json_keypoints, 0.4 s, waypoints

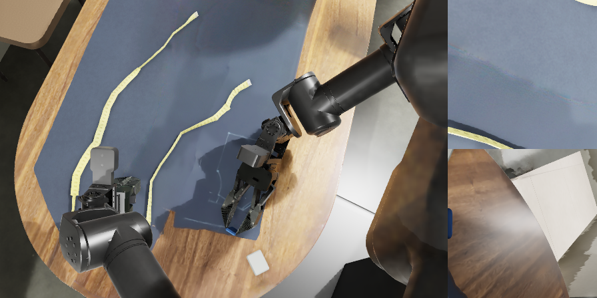R 219 83 33, -1 88 -48, 97 -10 -21, 27. L 499 98 17, 22 -50 -84, -91 -41 0, 0. Camera 169 224 951, 17 -31 -94, -88 -47 0
{"right": {"points": [220.9, -22.9, 89.8, 196.6, 85.0, 37.7, 242.1, 80.4, 27.8]}, "left": {"points": [472.5, 158.1, 117.8, 489.7, 94.2, 17.2, 508.0, 102.3, 17.2]}}

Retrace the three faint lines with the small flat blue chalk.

{"right": {"points": [206.2, -26.6, 88.4, 193.7, 79.6, 33.0, 213.1, 77.7, 28.5]}, "left": {"points": [471.1, 156.9, 116.1, 488.0, 93.2, 15.2, 506.2, 101.4, 15.1]}}
